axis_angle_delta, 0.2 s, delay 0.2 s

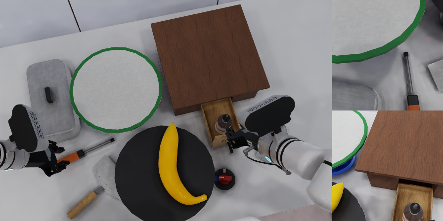R 326 -193 138, 53 16 -83, 26 -97 -3, 30. L 384 213 55, 8 -43 -90, -98 -19 0, 29. Camera 109 27 1024, 32 -8 -94, -25 -97 0

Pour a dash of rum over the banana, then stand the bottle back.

right position: 0.8 -0.3 0.2; rotation: -0.43 -0.51 0.75 2.8; gripper: 3.0
left position: 0.0 0.0 0.0; rotation: -0.01 -0.51 -0.86 0.1; gripper: 3.0
